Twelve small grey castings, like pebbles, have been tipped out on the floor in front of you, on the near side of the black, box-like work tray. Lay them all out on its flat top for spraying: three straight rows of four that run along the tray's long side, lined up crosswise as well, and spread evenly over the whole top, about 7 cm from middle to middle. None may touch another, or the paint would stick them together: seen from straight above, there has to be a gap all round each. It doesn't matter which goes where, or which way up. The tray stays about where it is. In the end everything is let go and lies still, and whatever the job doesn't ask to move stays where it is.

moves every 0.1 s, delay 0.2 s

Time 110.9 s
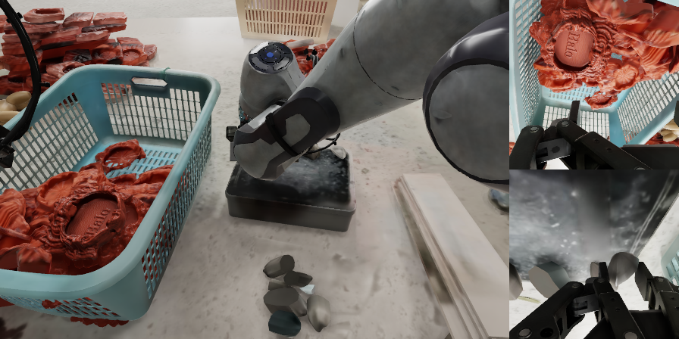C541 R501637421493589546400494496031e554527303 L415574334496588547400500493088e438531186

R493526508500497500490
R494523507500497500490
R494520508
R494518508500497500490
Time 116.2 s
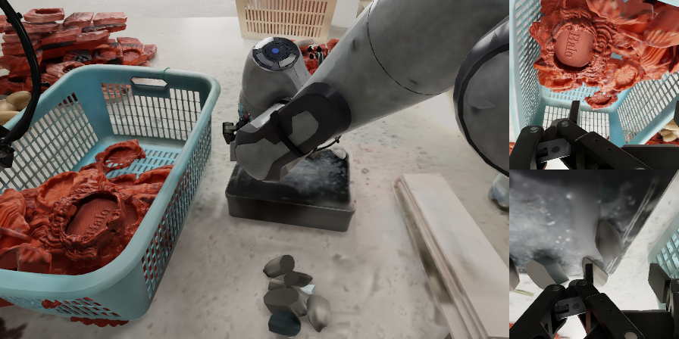C541 R499631415490587547401493492057e557522298 L415574334496588547400500493088e438531186

R513504455494494496500
R514506453492491495500
R514507451491489495509
R514506449490488495509
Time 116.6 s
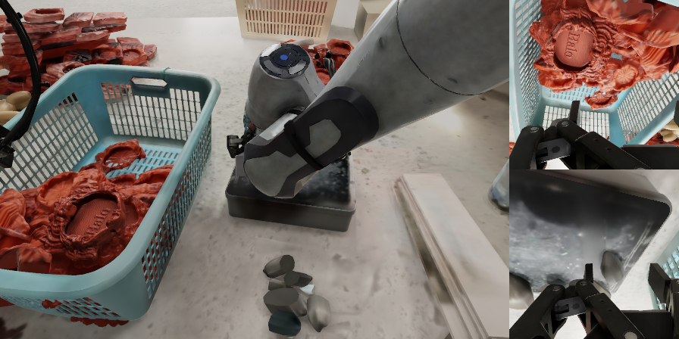C541 R503632402491590543401494490057e560516291 L415574334496588547400500493088e438531186

R514505448490488495509
R511501462492491496500
R511501462492492496507
R511503460491491496506
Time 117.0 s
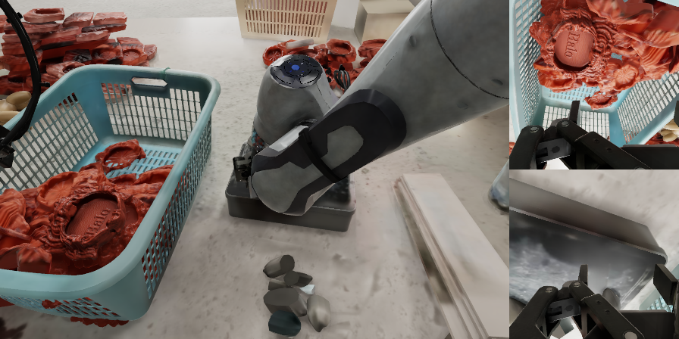C541 R506636389491593535402498480066e564513287 L415574334496588547400500493088e438531186

R511505455490490496506
R509502465492492497500
R509504465492491497507
R510507465492490496507
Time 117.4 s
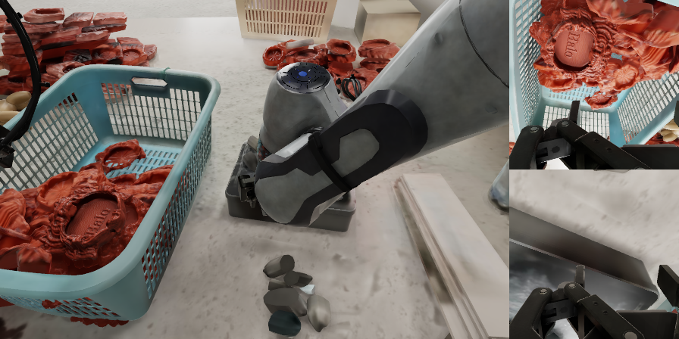C541 R509639377492596526404500472072e567510283 L415574334496588547400500493088e438531186

R510510463491490496506
R507506472493492497500
R506507477493492497506
R505506482493492497506
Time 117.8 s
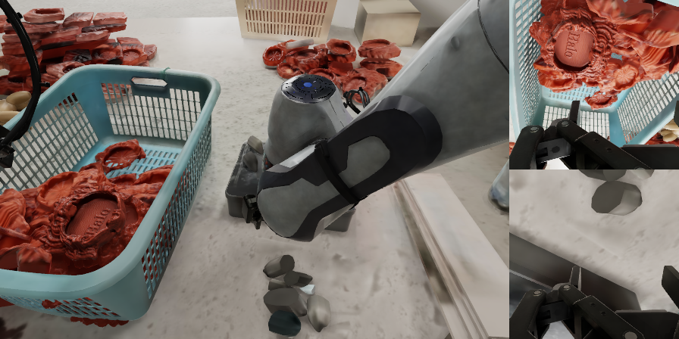C541 R512643367494598519407501463079e569509280 L415574334496588547400500493088e438531186

R504507484492492497506
R503506486493493498500
R501505490494494498500
R501505493494494498500
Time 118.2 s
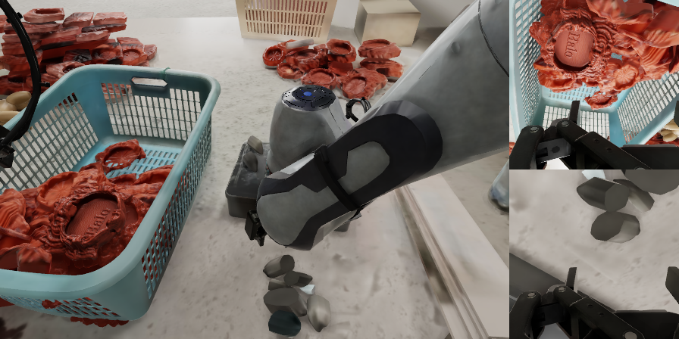C541 R514647361496599512410502456085e569509280 L415574334496588547400500493088e438531186

R500506495494494498500
R499507497493494498500
R498508499493493498500
R497509500493493497500
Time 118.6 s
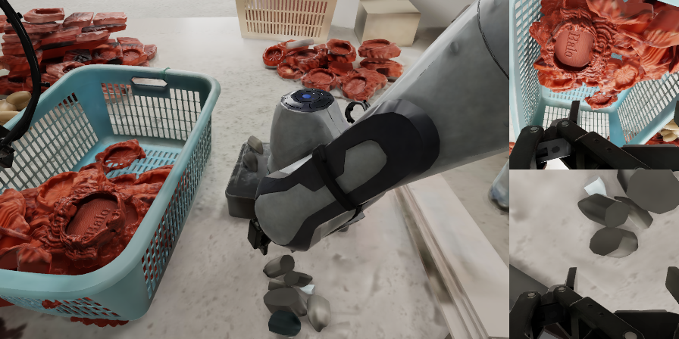C541 R515648358497600507413501451085e569509280 L415574334496588547400500493088e438531186

R495507503494495498500
R494505506495497499500
R493503507497498499500
R494501508
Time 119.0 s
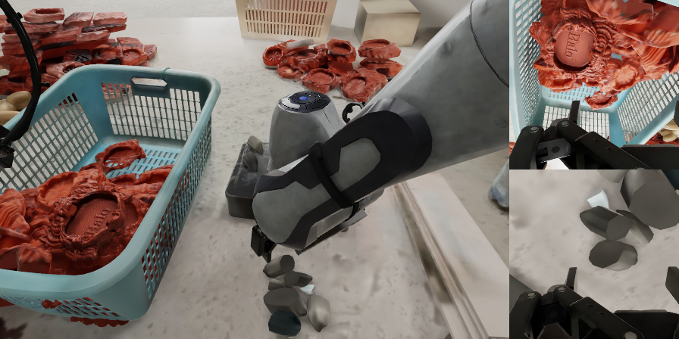C541 R517650355500600503416501446085e568509281 L415574334496588547400500493088e438531186

R494500507
R494500507
R495500507
R497501506
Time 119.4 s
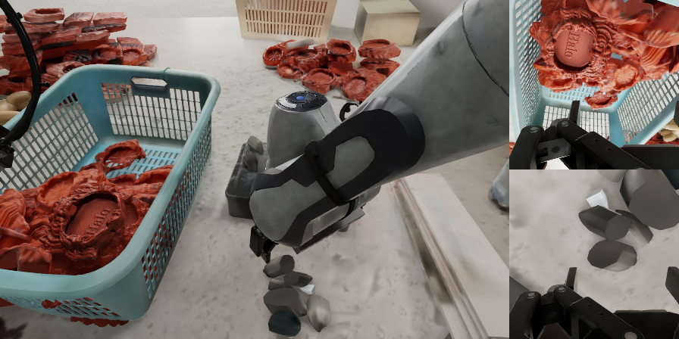C541 R516651356500600501416501446085e568510282 L415574334496588547400500493088e438531186

R499502503
hold
hold
R500499498
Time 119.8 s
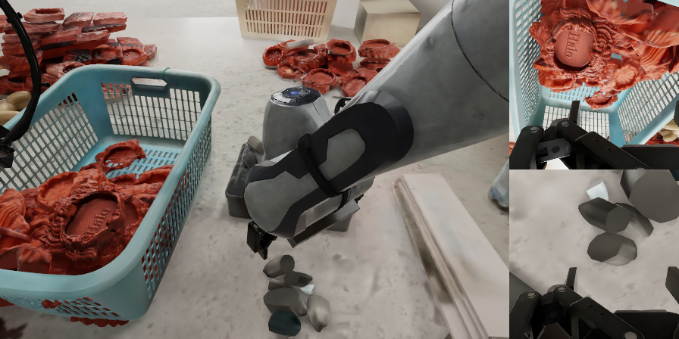C541 R515651358501600500416501445085e567511283 L415574334496588547400500493088e438531186

R500498498
R500498499
R501498499
R501498499
R501498499
R501498499
R501498499
R501506499
R501513499
R501523499
R500532499
R499538501
R499540501
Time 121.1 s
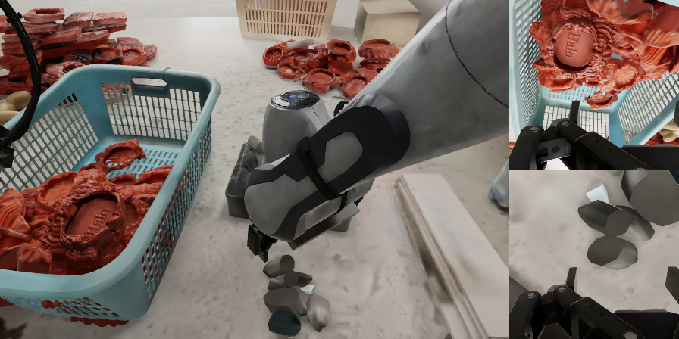C541 R515653357501600500416501445085e566511285 L415574334496588547400500493088e438531186

R498537502
R498533502
R497527503
R497522504
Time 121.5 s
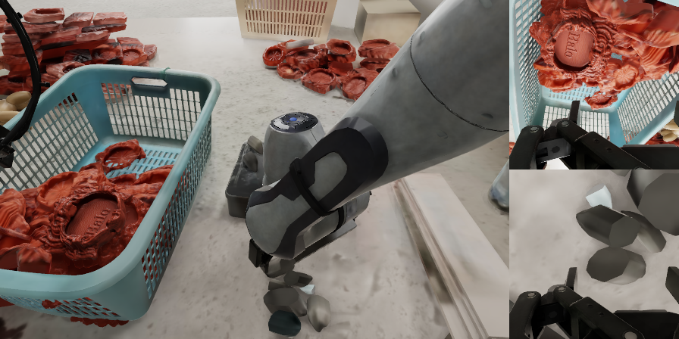C541 R516662356501600500416501445085e563514289 L415574334496588547400500493088e438531186

R496517504
R496514505
R496511505
R496509505
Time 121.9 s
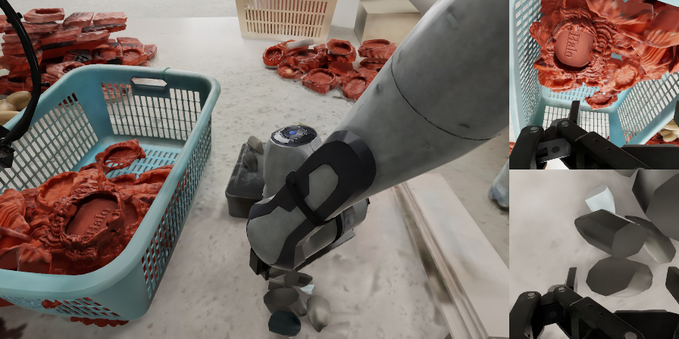C541 R516667356501600500416501445085e561517292 L415574334496588547400500493088e438531186

R496508505
R496508505
R496508504
R497507502
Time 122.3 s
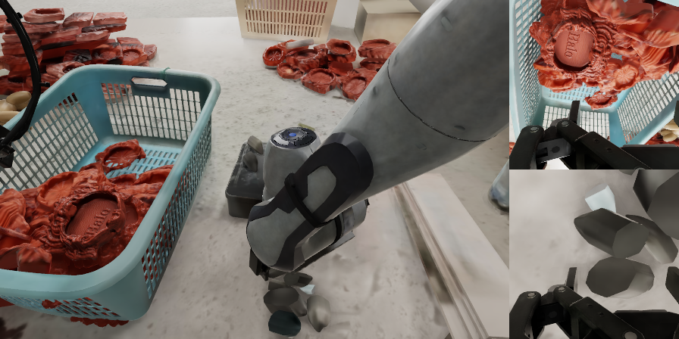C541 R516668356501600500416501445085e560517293 L415574334496588547400500493088e438531186

R498504501
hold
R499499500500500501460
R500498499500500501460
